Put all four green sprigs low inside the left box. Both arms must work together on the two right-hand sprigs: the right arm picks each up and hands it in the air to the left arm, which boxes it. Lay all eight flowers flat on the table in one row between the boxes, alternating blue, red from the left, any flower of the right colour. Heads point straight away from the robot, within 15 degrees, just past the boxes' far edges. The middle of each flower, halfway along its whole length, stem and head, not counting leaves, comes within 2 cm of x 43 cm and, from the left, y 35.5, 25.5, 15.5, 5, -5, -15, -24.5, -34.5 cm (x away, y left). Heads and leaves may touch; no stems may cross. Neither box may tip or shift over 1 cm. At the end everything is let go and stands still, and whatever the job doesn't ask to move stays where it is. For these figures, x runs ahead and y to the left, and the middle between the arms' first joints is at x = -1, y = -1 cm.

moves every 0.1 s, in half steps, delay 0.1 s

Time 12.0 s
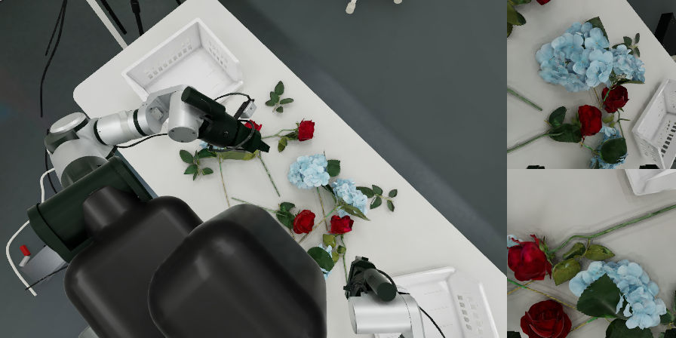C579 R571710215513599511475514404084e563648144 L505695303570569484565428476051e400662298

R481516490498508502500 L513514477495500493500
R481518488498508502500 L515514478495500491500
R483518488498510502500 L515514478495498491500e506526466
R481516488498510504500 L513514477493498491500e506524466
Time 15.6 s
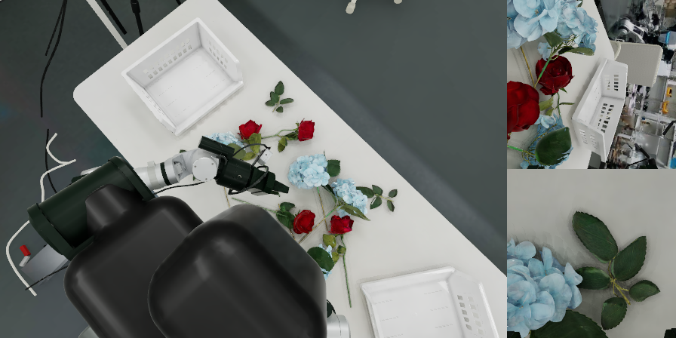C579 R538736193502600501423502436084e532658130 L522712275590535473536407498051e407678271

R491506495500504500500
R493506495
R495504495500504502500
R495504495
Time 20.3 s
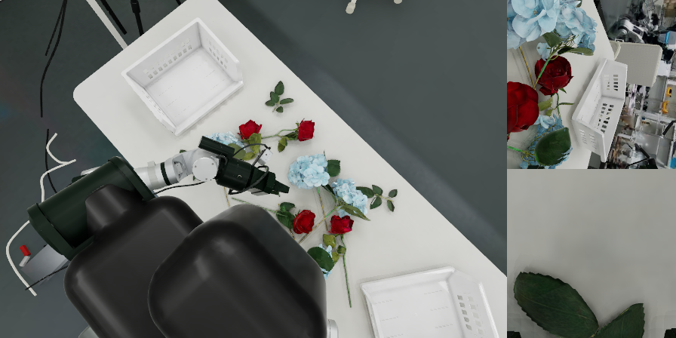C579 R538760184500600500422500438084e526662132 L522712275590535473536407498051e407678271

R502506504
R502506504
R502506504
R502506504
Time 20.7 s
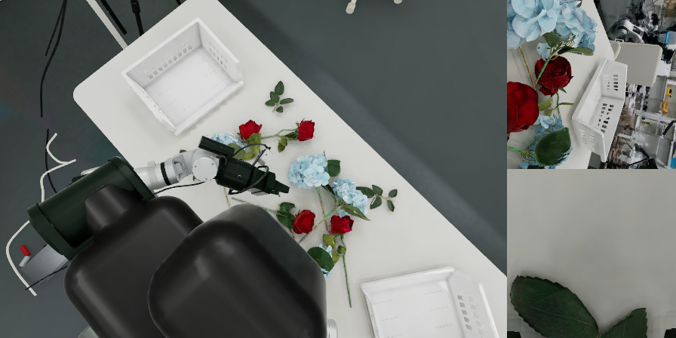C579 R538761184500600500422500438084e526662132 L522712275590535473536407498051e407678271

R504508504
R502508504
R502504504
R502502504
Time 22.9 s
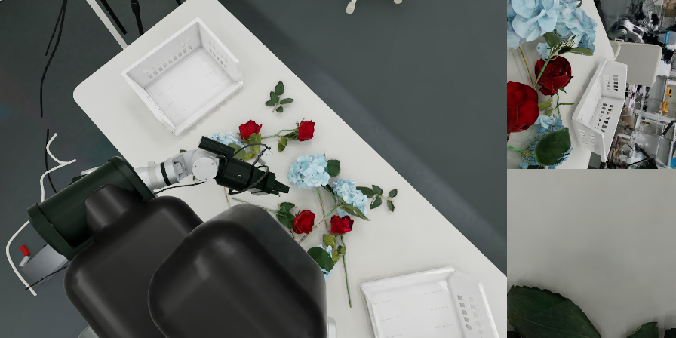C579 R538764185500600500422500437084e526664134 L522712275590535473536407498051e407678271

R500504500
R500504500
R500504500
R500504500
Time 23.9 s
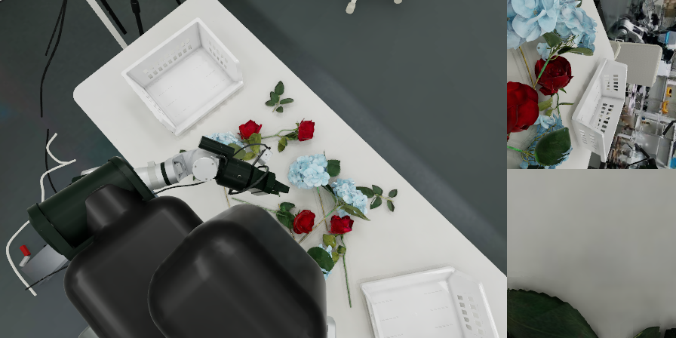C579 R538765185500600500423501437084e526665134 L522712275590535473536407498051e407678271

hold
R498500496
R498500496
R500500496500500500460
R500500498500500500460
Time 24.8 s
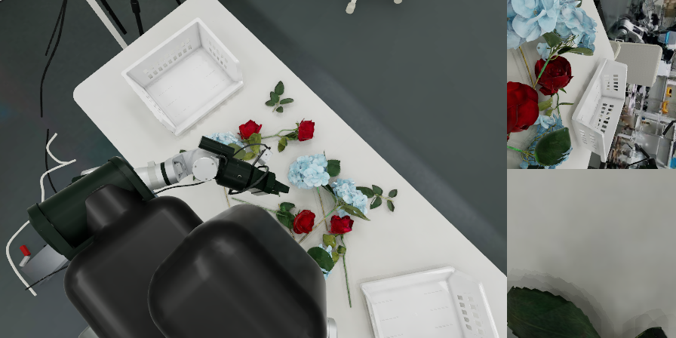C579 R538759185501600501423501437060e527662132 L522712275590535473536407498051e407678271

R500448498
R500458496
R500478498e491494493
R500494498e490502499
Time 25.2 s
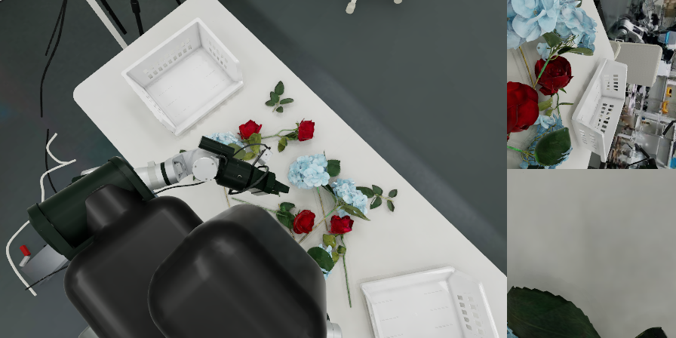C579 R538750185501600501423501436060e528658128 L522712275590535473536407498051e407678271

hold
hold
hold
R500488498500498502490 L496500498500502498500
R500476498502494502490 L495500493502504496500
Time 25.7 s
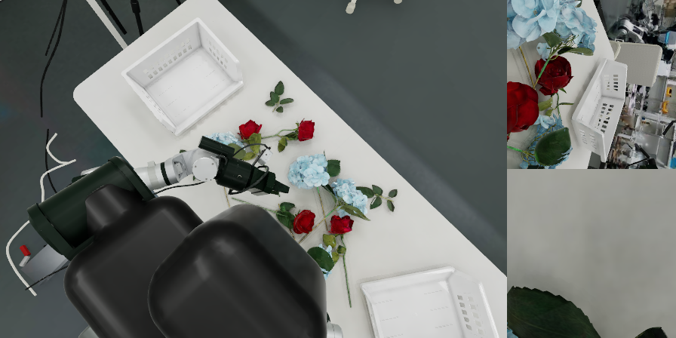C579 R538749185500600501423501436060e527657128 L522711274590534472535406498051e407678271

R502470500502492500490 L493502493504506498500
R500474500502492500490 L493504493504506500500
R499476506504490500490 L493502493504506498500
R501476512504490500490 L493500491504508496500
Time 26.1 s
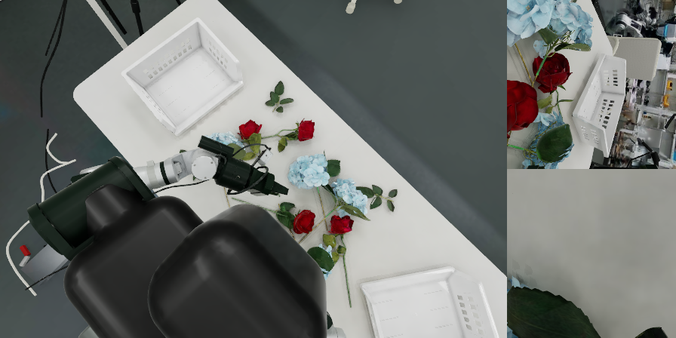C579 R538744185500600503426501432060e529654126 L521711274589534471534406494051e406677272

R500476518504490502490 L491502489504508498500
R500476518504488502490 L491504489506508499500
R504476521506488501490 L493502491506508499500
R504478519504490500490e506498501 L493500491504508498500
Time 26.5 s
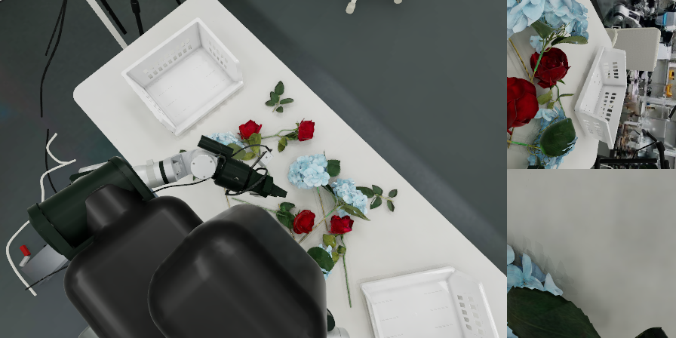C579 R537739188498600505432502427060e532653126 L520711272589533468531406488051e406677273

R503482523504490500490e505508507 L493500491504508498500
R500488530504492500490 L493502491504506498500
R500490532504492500490 L495500491504506498500
R498490532506490501490 L493500491504506498500
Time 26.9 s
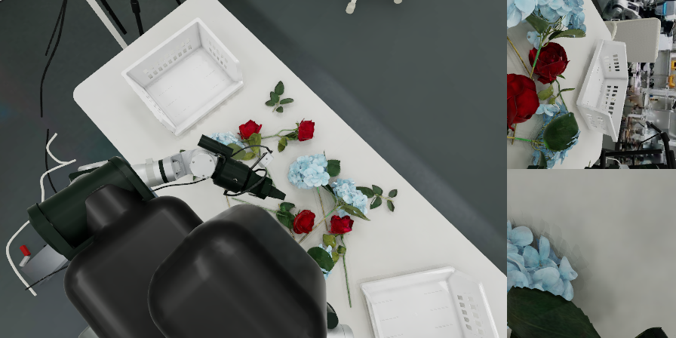C579 R538736193497600507436504423060e533654127 L519711271588533465529406484051e405676273

R498490532506490503490 L493500491504506498500
R498492530504490502490 L493502491502506498500
R500492530504490500490 L493502491502508498500
R500494520502494500490 L495504495
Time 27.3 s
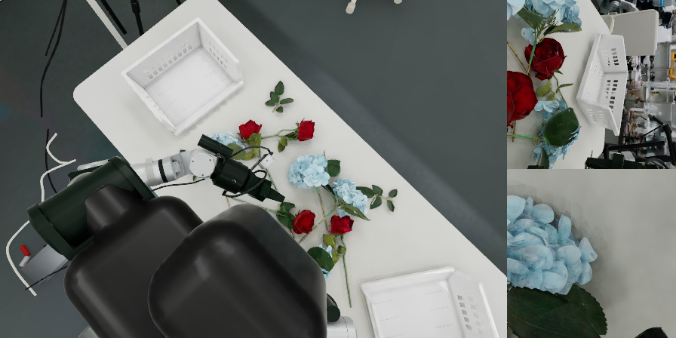C579 R538734199495599510442506419060e536656130 L519710269587532462526406480051e405676274

R499494522502494500490 L496502498502504500500
R497494528504492502490 L495502495
R498492532504492502490 L495502495502502498500
R498492530504492500490 L495502495502504498500
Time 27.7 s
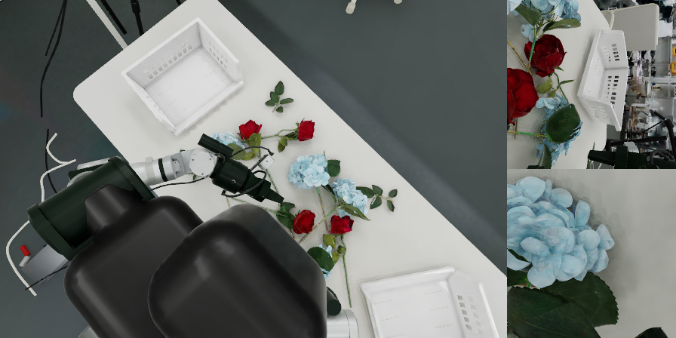C579 R538733203494599512445507416060e538658133 L518710269586532461525406478051e405676275

R498492532504490500490 L495502495
R498494530504490502490 L495502495502504500500
R500494530504492502490 L496502496
R500496520502494500490 L496502498
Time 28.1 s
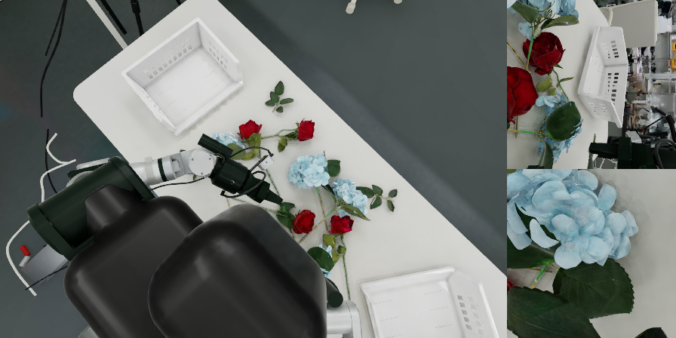C579 R538731209493599514451509414060e541661137 L518710268586532459524406477051e405676275

R499494522502494500490
R499494526502492502490
R498494532504490502490
R498494530504490500490e501518522
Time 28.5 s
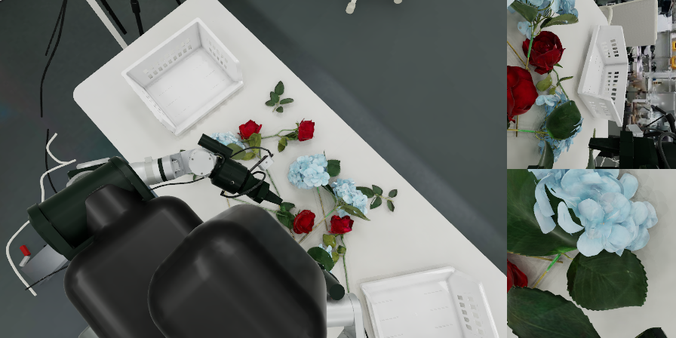C579 R538730214491598515455510411060e543663140 L517710268586532459524406476051e405676275

R498492530504492500490e501518522
R500492532504492500490
R502492530504490500490
R500496520502494502490
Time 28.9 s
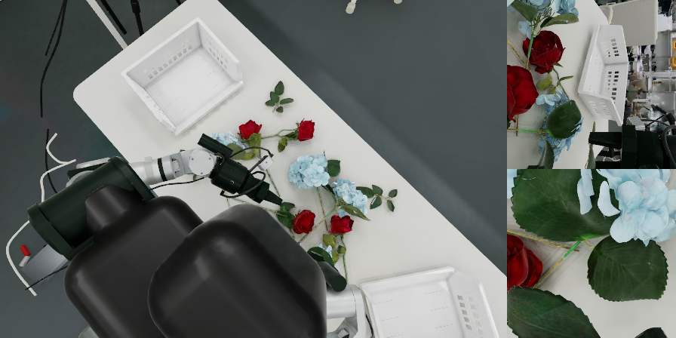C579 R538729221489598518461512409060e545667145 L517710268585532459524406476051e405676275

R500496520502494502490
R497494526504492500490
R498492532504492500490
R498494530502490502490
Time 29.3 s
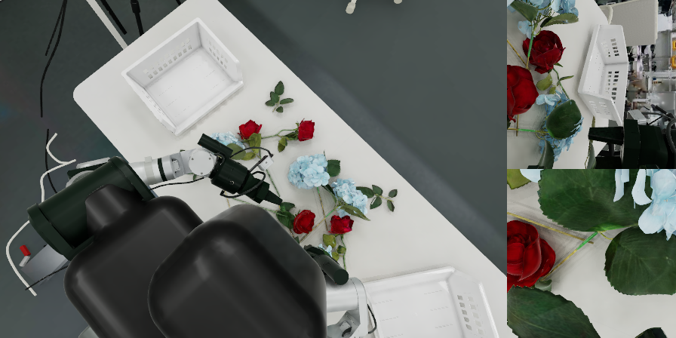C579 R538728225488597519465514408060e546668149 L517710268585532459524406476051e405676275

R500494530504490502490
R500492530504492500490
R498492530504492500490
R497494522502494500490
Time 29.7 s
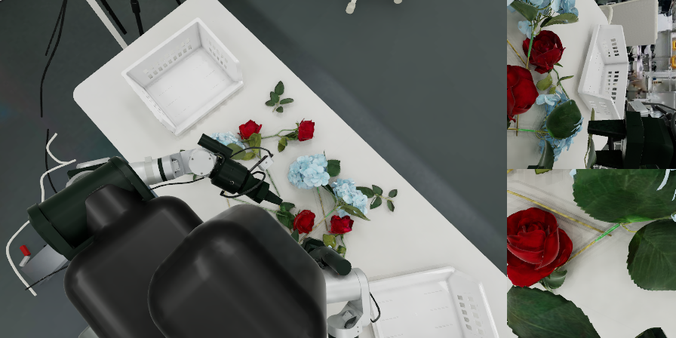C579 R538726231486597521470516406060e549669154 L517710268585532459524406476051e405676275

R498496520502494500490
R499494526502492502490
R498492530504490502490
R500492530504490500490
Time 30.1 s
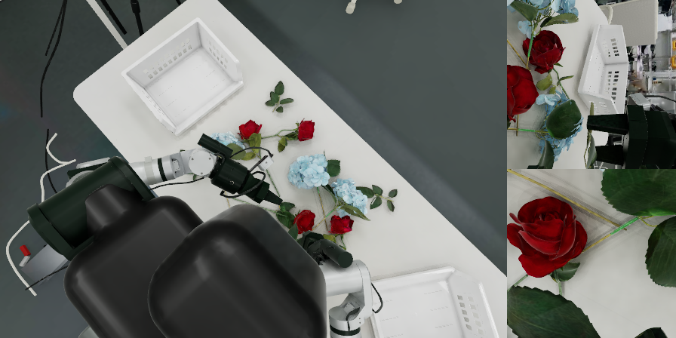C579 R538725235484596521475517405060e550671158 L517710268585532459524406476051e405676275

R498494530504490500490
R498494530504492500490
R498492530504492502490
R497494522502494502490
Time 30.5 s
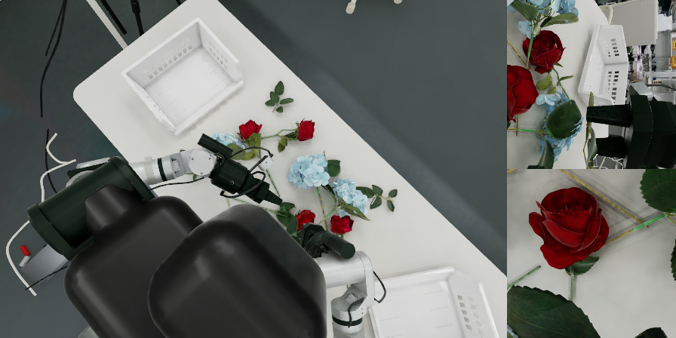C579 R538724241482596523480520404060e552671163 L517710268585532459524406476051e405676275

R499494522502494500490
R497496524502492500490
R499494526502492500490
R499494522502492502490
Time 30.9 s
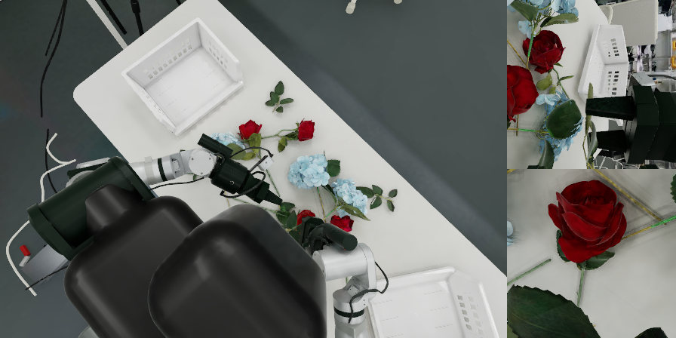C579 R538723246480595524485521403060e553672168 L517710268585532459524406476051e404676275

R500494520502492500490
R500496518502494500490
R498496518
R498496516502496500490
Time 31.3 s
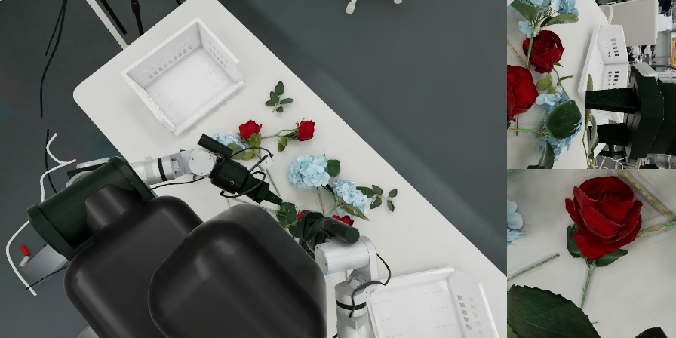C579 R538722250479595524488522403060e555672171 L517710268585532459524406476051e404676275

R498496514502494500490e513492512
R499496512e513492512
R501496512502496500490
R499498512
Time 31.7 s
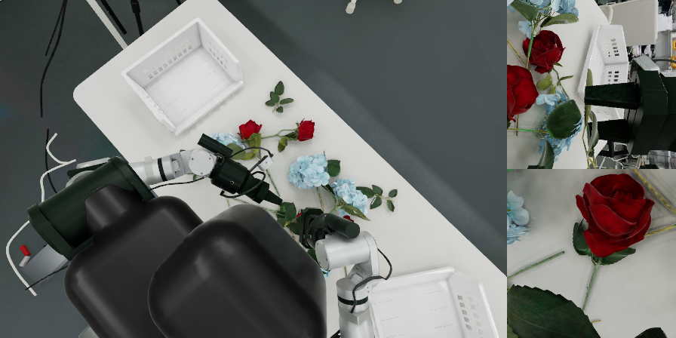C579 R538721252478595524491523403060e556671174 L517710268585532459524406476051e404676275

R499498512
R499496512502498500490
R499496512502496500490
R499498510
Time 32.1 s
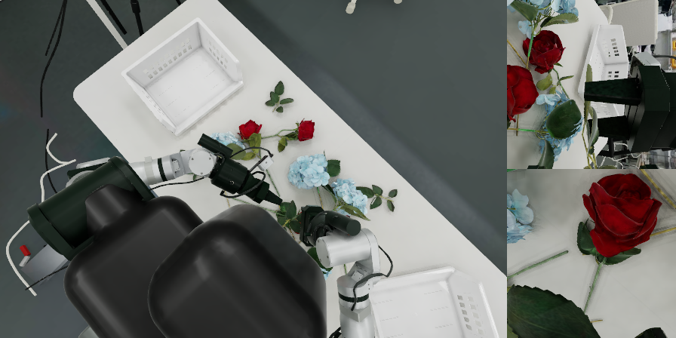C579 R538721254478594524493523403060e556671175 L517710268585532459524406476051e404676275

R497498510
R497498508502498502490
R499498508
R501498510502498500490
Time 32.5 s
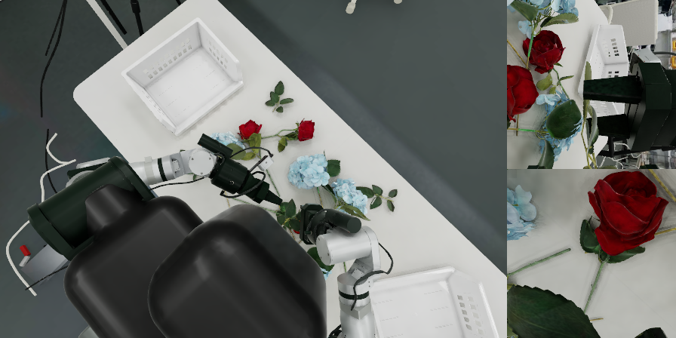C579 R538721254476594524494523403060e557671177 L517710268585532459524406476051e404676275

R501496512
R499496510504498500490
R499496510
R499496510502498500490
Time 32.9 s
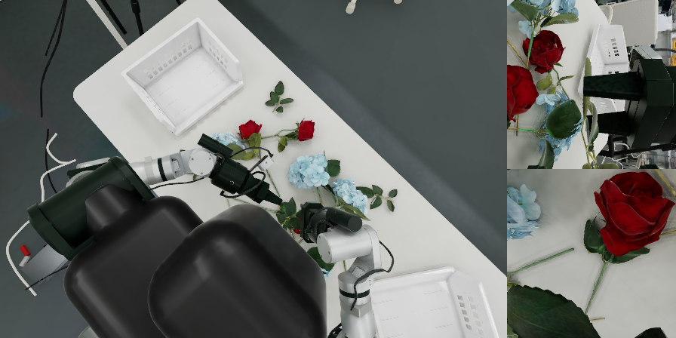C579 R538720256476594525495524403060e557671177 L517710268585532459524406476051e404676275

R499496510
R499498508
R500498504
R498498502
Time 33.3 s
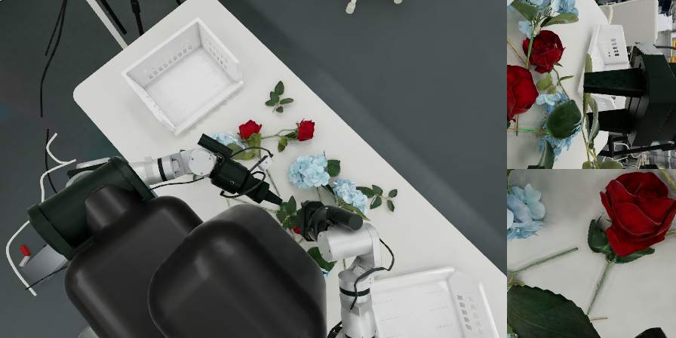C579 R538720257476594525495525403060e557671178 L517710268585532459524406476051e405676275

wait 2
L509504493502500500500
L518510486
L526510485
L519504490
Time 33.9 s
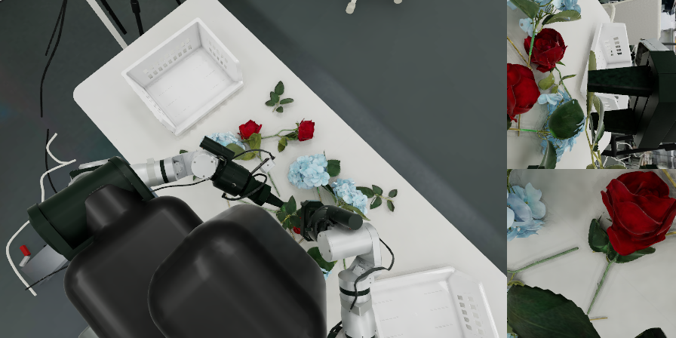C579 R538720257476594525495525403060e557671178 L519712266585533459524406475051e406677274

L519504492
L521506490502500498500
L521504488
L519504490
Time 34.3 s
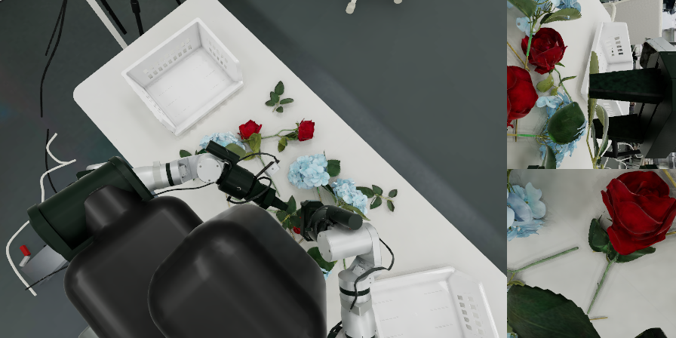C579 R538720257476594525495525403060e557671178 L522714264585533459524406474051e409678273

L519504492
L513500495
L512498497
L515500496
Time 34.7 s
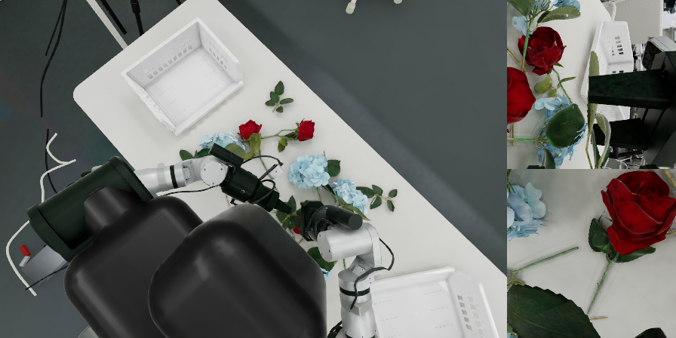C579 R538720257476594525495525403060e557671178 L524715262585533459524406474051e411679273

L517502494
L515502496
L514500498
L512498497
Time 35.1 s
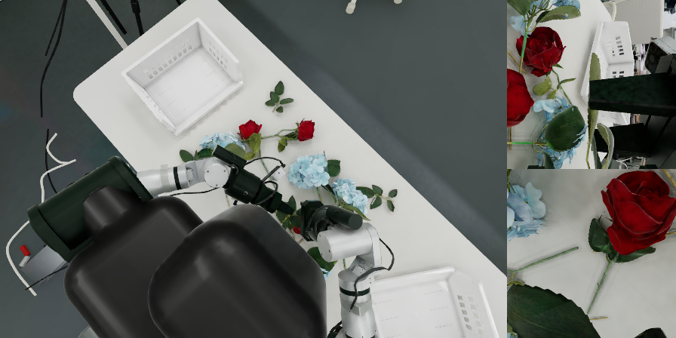C579 R538720257476594525495525403060e557671178 L527716261585533459524406474051e413680272

L512498497
L510500497
L510498497
L508498499
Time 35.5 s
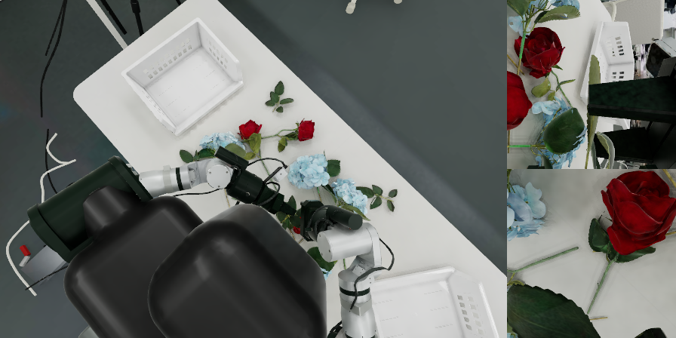C579 R538720257476594525495525403060e557671178 L528716261585533459524406474051e414681272

L510498499
L510498497
L510498497
L508498499
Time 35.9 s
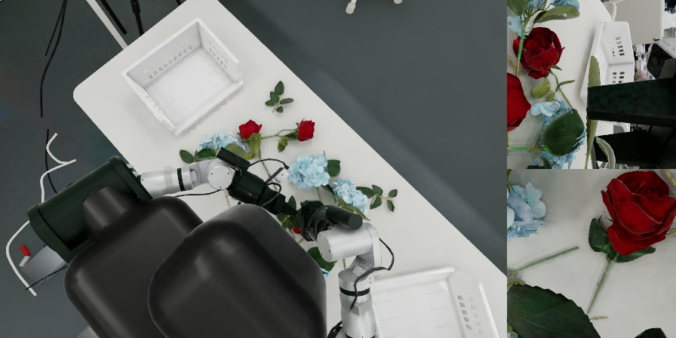C579 R538720257476594525495525403059e557671178 L529717260585533459524406474051e415681272

L510498499
L510498497
L510498497
L508500499
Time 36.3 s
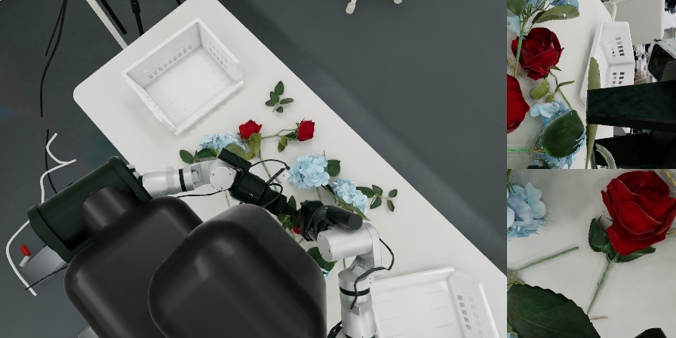C579 R538720257476594525495525403059e557671178 L530717260585533459524406474051e416681272

L510500499
L508498499
L506496499
L506496501
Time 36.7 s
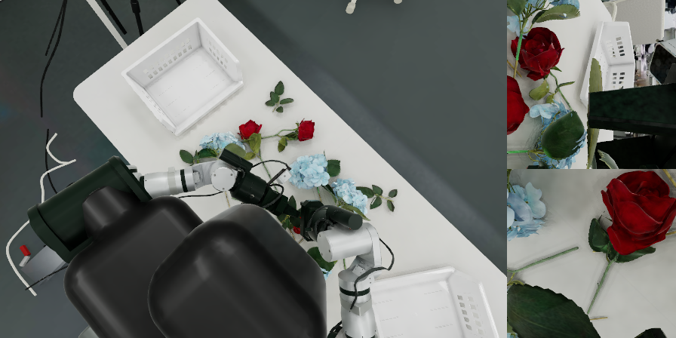C579 R538720257476594525495525403059e557671178 L531717259585533459524406475051e417682272

L506496501500500500460
L504496500500500500460
L502496498500500498463
L502498498500500500483
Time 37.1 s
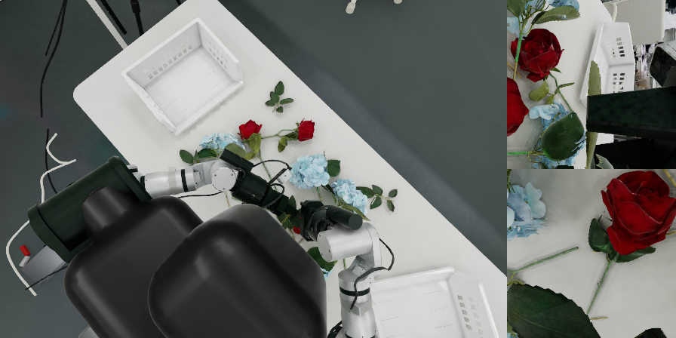C579 R538720257476594525495525403059e557671178 L531717259585533459524406474014e417682272

L500502500500500500490
L500502500500500500490
L500502500500500500490
hold
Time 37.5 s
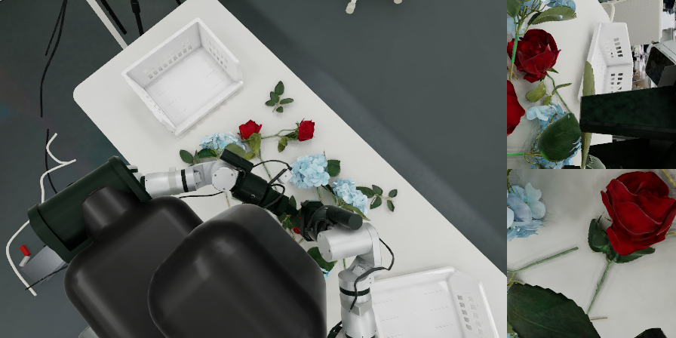C579 R538720257476594525495525403059e557671178 L531717259585532459523406474011e417682272

hold
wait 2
R500500502500498500523
R500500502500498500523
R500500500500500500519
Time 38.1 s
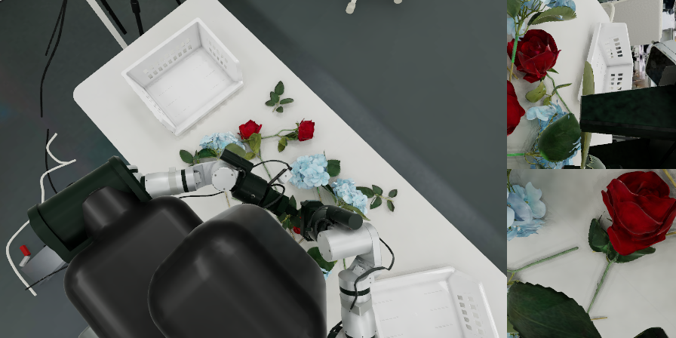C579 R538720257476594525496525403070e557671178 L531717259585532459523406475011e417682272

R502504498
hold
hold
hold
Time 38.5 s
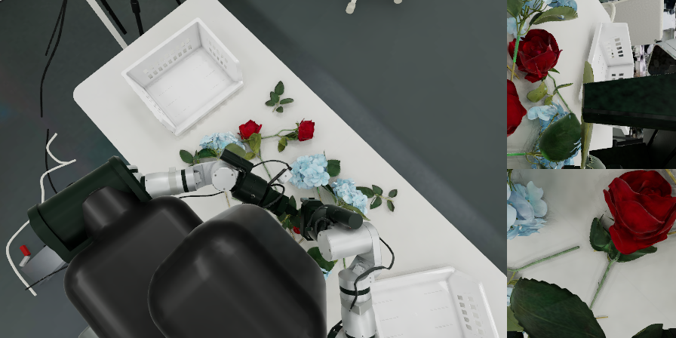C579 R538720258476594525496525403080e557671179 L531717259585532459523406475011e417682272

R504490496
R507478493
R509472491
R509470491
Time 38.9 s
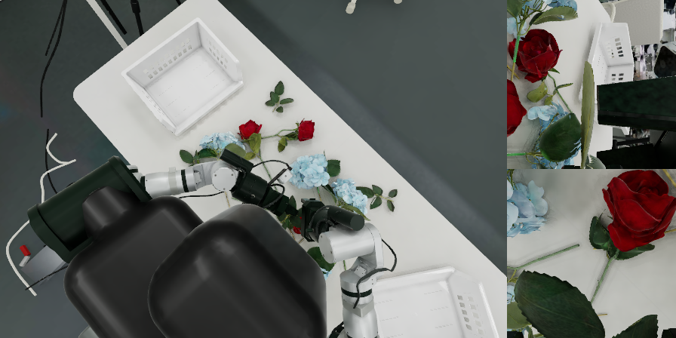C579 R538717257476594526496525403080e558670178 L531717259585532459523406474011e417682272

R507478495
R511482489500496498460
R516484484500490496460e526476485
R520482480503490494460e528472481
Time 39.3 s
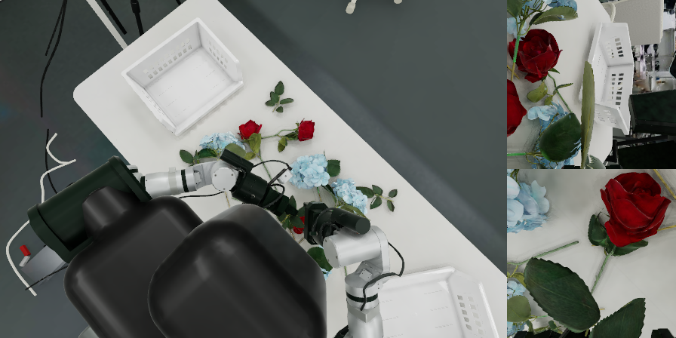C579 R540713255476594525498525403058e560668177 L531717259585532459523406474011e417682272

R518482482503490494478
R516482482502490496491
R511490489500494498500
R512502487500490496500
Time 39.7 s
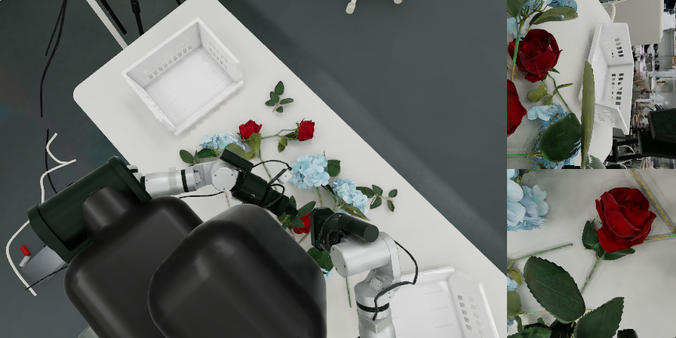C579 R543710251477594525506527404027e564664173 L531717259585532459523406474011e417682272

R514508482503484494500
R517510476503484494500
R517508476503484494500
R510504487502492496500
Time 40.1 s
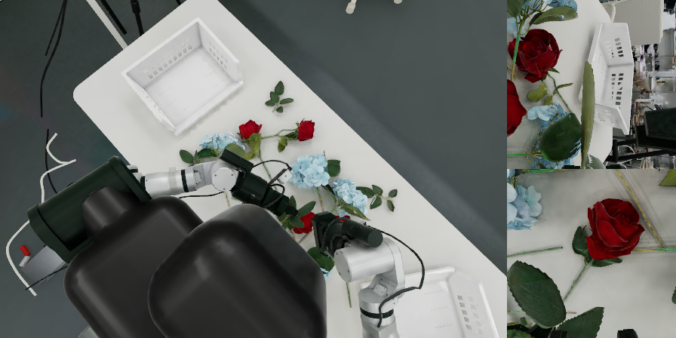C579 R546712247478595524518528406027e565662170 L531717259585532459523406474011e417682272

R509504489502492496500 L489496507
R514506486503486494500 L480494514
R518508480503484494500 L474496519
R516508480503484494500 L472496519502498502490
